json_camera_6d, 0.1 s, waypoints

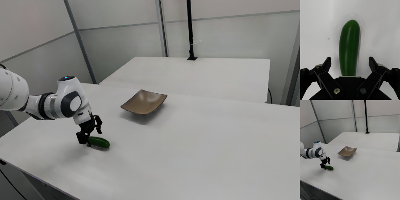R -275 200 983, 18 82 54, -39 56 -73, 89. Camera 677, -18 -83 -53
{"arm": {"position": [-0.275, 0.200, 0.983], "rotation": [0.902, 0.078, -0.424, -0.391, 0.560, -0.730], "gripper": 0.089}}

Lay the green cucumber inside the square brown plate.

{"arm": {"position": [-0.271, 0.211, 0.990], "rotation": [0.902, 0.079, -0.425, -0.393, 0.559, -0.730], "gripper": 0.089}}
